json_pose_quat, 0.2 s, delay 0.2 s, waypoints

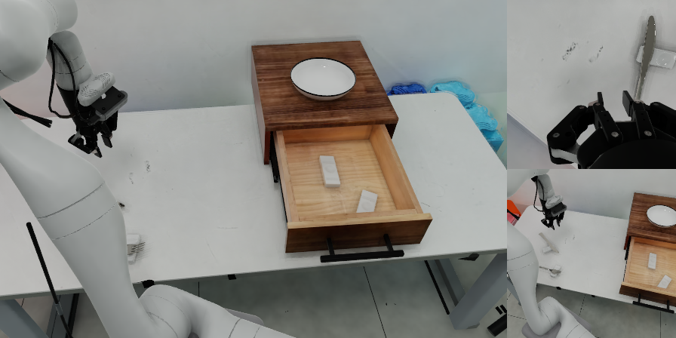R 386 522 115, 9 6 -99, -98 19 -7, 34. Camera -194 -88 858, 64 23 -73, 35 -94 0
{"arm": {"position": [0.386, 0.522, 0.115], "rotation": [0.053, -0.635, 0.771, -0.004], "gripper": 0.034}}

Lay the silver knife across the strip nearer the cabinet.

{"arm": {"position": [0.318, 0.546, 0.078], "rotation": [0.001, -0.622, 0.783, 0.000]}}
